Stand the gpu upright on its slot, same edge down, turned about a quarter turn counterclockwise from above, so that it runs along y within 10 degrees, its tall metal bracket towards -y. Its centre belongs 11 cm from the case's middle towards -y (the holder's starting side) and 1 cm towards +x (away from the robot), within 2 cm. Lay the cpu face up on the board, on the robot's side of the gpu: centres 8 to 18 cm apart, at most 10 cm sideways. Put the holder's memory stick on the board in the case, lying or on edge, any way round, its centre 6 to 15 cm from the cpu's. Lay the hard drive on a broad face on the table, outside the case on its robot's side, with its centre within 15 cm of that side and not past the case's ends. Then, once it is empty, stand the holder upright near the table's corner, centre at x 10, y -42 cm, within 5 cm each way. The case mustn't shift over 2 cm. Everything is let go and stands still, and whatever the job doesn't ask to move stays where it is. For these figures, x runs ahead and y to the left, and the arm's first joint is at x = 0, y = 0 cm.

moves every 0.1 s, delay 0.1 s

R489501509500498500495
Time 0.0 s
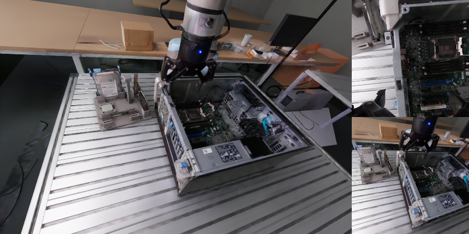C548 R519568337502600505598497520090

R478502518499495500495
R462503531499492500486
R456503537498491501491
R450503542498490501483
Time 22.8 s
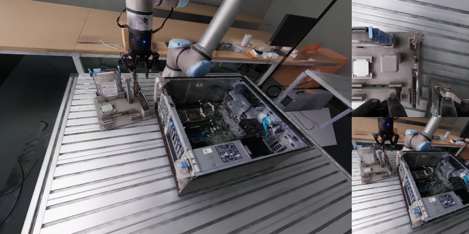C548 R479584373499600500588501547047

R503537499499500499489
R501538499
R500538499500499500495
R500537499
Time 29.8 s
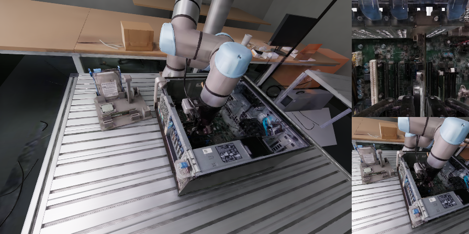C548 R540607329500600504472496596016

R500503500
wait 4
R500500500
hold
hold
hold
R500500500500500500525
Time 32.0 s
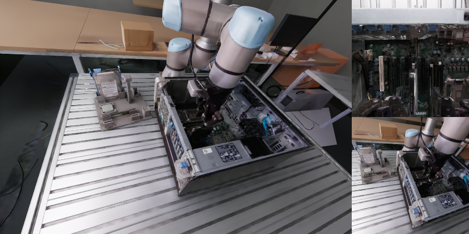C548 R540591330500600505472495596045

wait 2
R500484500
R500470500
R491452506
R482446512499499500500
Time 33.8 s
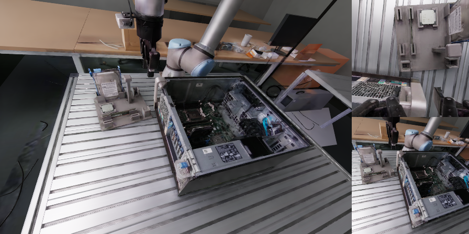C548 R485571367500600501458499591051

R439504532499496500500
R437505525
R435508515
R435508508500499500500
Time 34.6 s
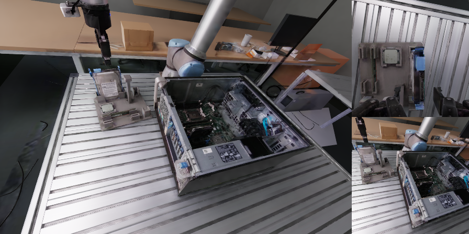C548 R445575379500600500453500588051

hold
hold
R499512500500499500500
R497524499500498500500
R498537499
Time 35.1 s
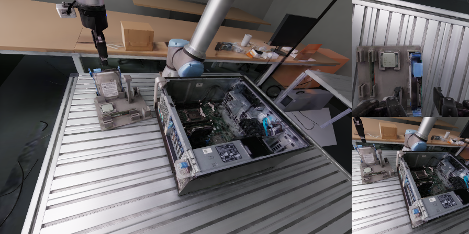C548 R443577379500600500453500588051

R499538500
R501536500500499500493
R500532500500499500493
R500522500500499500493
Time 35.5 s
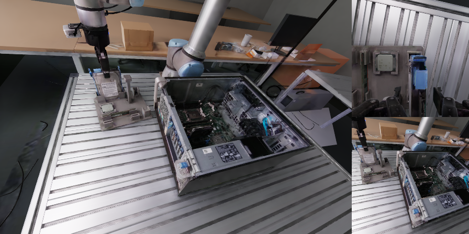C548 R443590379500600500451500587047

R501514501
R501505501500500500460
R501503500500500500460
R500501500500500500460
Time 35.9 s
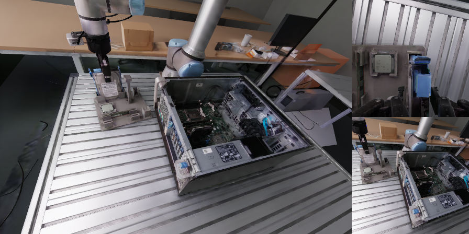C548 R443594379500600500451500587033

R500501500500500500475
R500501500500500500475
R501501500500500500475
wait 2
R501485500
R501468500
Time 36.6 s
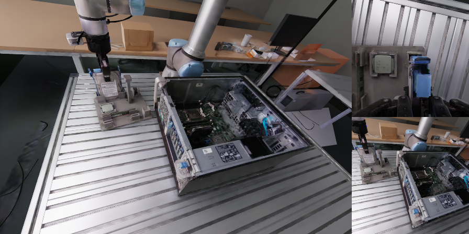C548 R443594379500600500451500587025

R500447501501503499490
R500440503502506499490
R502454509504515496490
R504473513507523495490
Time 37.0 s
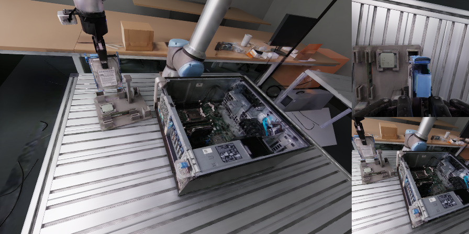C548 R443577379502600502455499589025

R505493517508529493490
R504498516509529493490
R504502516508528492490
R504502515509528492490
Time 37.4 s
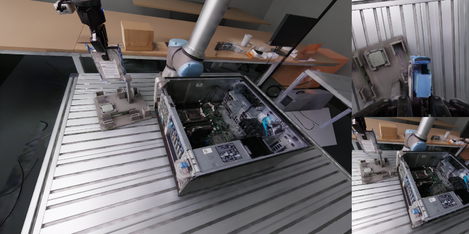C548 R445573385512599509487492599025

R504502516509529493490
R505502516509529493490
R505502516508529493490
R505502516508528493490
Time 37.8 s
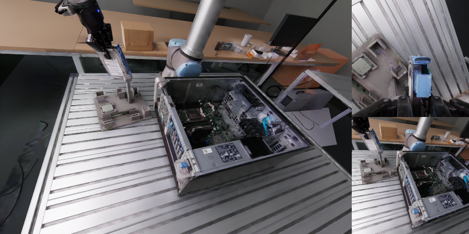C548 R447574390525596513521481596025

R506503515509528492490
R508503515510528492490
R510505514510528491490
R512506514510528491490
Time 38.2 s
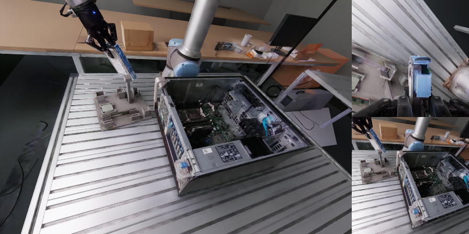C548 R449575396539591512550467580025

R515508513511527489490
R517510512512526488490
R524514511513524485490
R527516510513523484490
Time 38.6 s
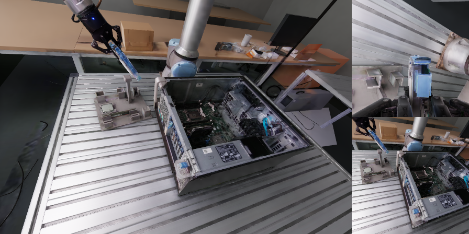C548 R455578400555583509567450554025

R537521508514519481490
R542525506514517480490
R550529503515513477490
R553531501514512475490
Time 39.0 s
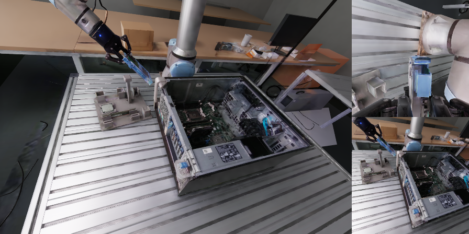C548 R468586403574567507563427528025

R556532500514510474490
R556533500513510475490
R552531499511507481490
R549531498508505486490
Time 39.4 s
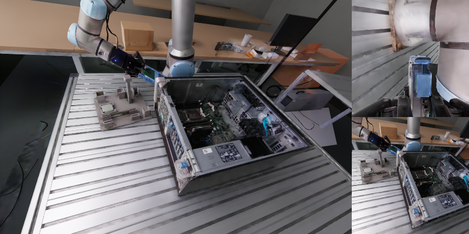C548 R487597403592540505539408507025

R543528497504502493490
R540527498501501496490
R528522498
R519519499
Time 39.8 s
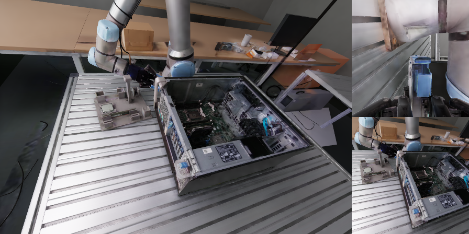C548 R502607402595531504531405501025

R509510500500500502514
R507504500500500504511
R505498500500501506523
R504499500500500506515
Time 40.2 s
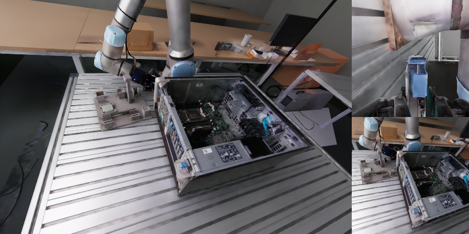C548 R506611402594534503534406502035

R503500500500500507523
R501501500500500509512
R502502500500500512522
R502502500499500513511
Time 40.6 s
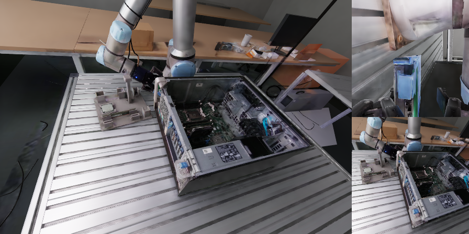C548 R507611402590543503543410501061

R501503500499500515519
R499504500499500516509
R496505500500500517508
R494506500500500516500
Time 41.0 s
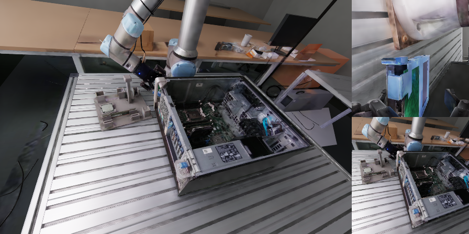C548 R507612402581559503559419502080

R490505500500500515500
R489505500499500515500
R487503500499500513500
R486503500499500512500
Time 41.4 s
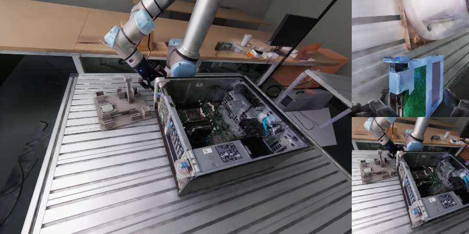C548 R503614402568574502573432503081

R483501500500500511500
R481501499500500511500
R487500499500500507500
R495500500
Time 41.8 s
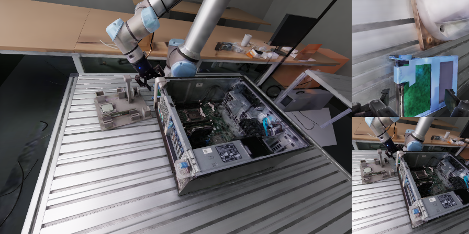C548 R497615402557582502582443503081

hold
hold
hold
hold
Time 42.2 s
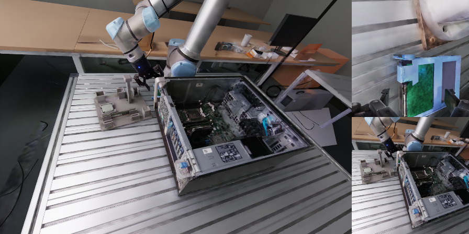C548 R496614402556583502583444503081

R489488500499499504500
R477476499498497509500
R457461496497494516491
R449457494496491518491
R437464487497488519488
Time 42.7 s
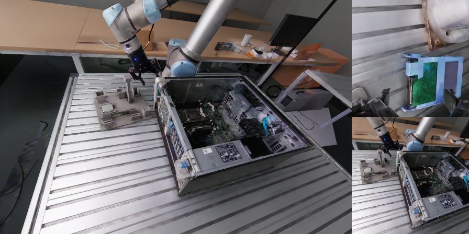C548 R487605401545589502589455508076

R433476482499486519500
R428487476501484518495
R428490475501484518500
R428493472501483517500
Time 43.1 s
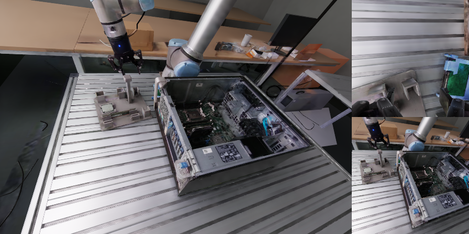C548 R462597395522597507594477525067

R430494471501484518500
R447500456501485515500
R464505443501488513500
R496512433500492507500
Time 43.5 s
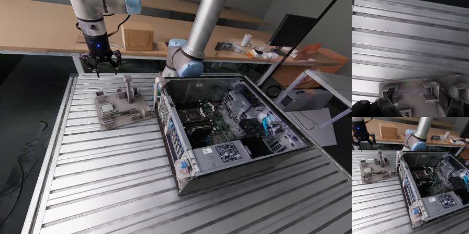C548 R440596382500599511590495543066

R515515435500497504500
R525515446
R520513456
R510507477
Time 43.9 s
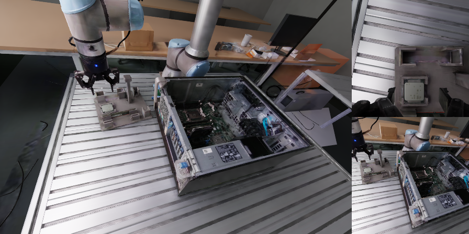C548 R444601361495599511588500547066

R505503490
hold
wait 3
R499510501500500500495
R499521502500500500495
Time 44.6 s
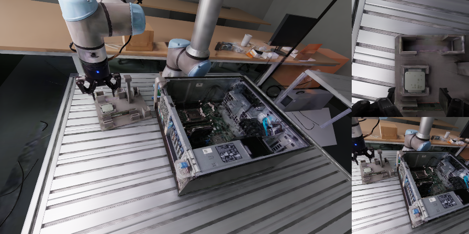C548 R446602357494599511588500547066

R499535504500500500494
R499539504
R499537504
R499531503
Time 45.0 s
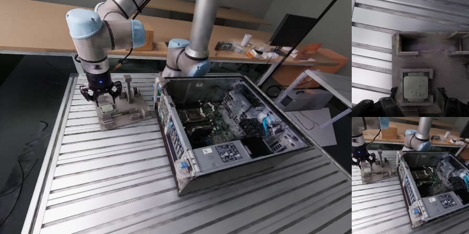C548 R445613358494599511588500547060

R499520502
R499513502
R500505501500500500460
R500502501500500500460
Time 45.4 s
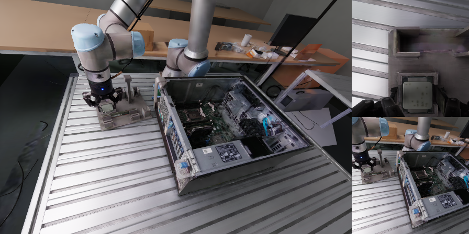C548 R445620359494599511588500547058

R500500500500500500460
R500500500500500500460
R500500500500500500460
R500500500500500500460
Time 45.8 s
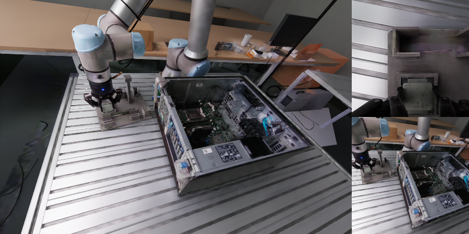C548 R445620359494599511588500547043

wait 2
R501484500
R502467500
R503444500
R504435501
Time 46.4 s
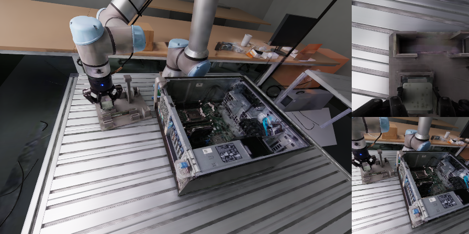C548 R445613359494599511588500547043

R506427501
R508427501
R522433500500501500490
R536440501500502500490
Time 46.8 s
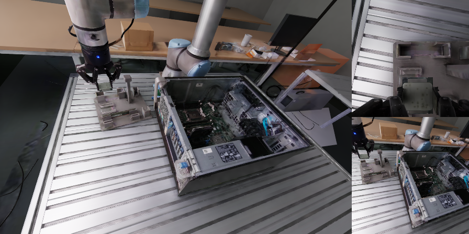C548 R448588360494599511588500547043

R556460501500504500490
R565476501500504500490
R573492501500504500490
R574496502500504500490
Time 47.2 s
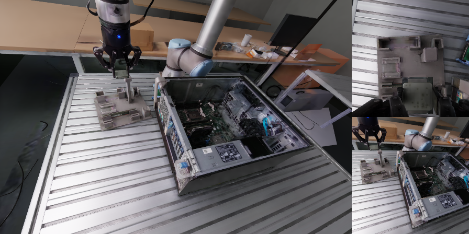C548 R468574360495599511590500543043

R575499502500504500490
R575499502500505500490
R574499502500504500490
R574499502500505500490
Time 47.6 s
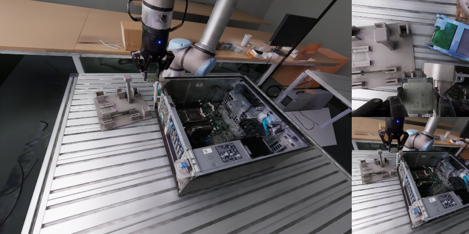C548 R494574360495599511593500538043

R574499502500504500490
R574499502500504500490
R573507502500504500490
R572514503501504499490
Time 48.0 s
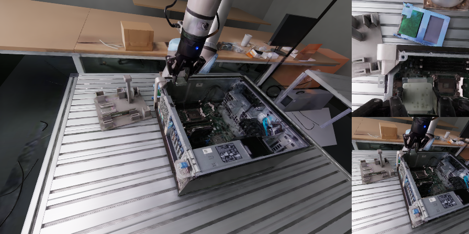C548 R521573361496599511594501533043

R558535504501503499490
R545550505500502500490
R525565506
R517567505
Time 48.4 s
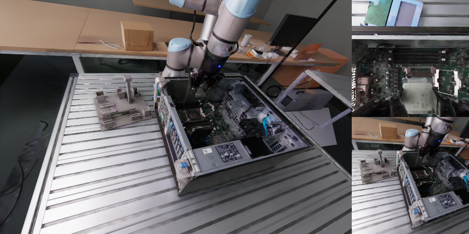C548 R541586362496599511596500530043

R506559504
R504550502
R501536501
R501530501
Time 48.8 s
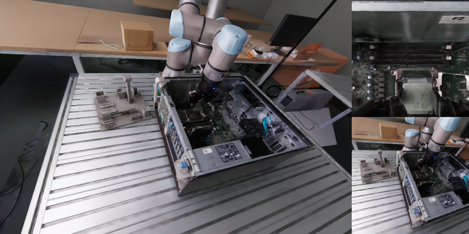C548 R544607363496599511596500529043

R501520500
R501517500
R501509500
R500505501
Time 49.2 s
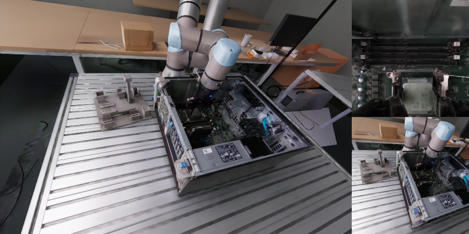C548 R544614363496599511596500529043

R500500500501500500514
R500500500501500500510
R500500500500500500510
hold
